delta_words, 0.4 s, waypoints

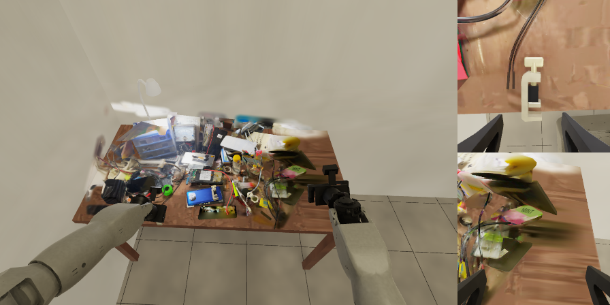R 345 720 444, 7 60 80, 99 -14 2, 89. L -306 911 414, 2 96 28, 100 1 -10, 54. Base. Camera 973, 0 77 64, 100 0 0

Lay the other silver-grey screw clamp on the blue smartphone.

R right 0 tipaway 0 L left 6 down 7 away 1 tipaway 0 open 1 B500500500
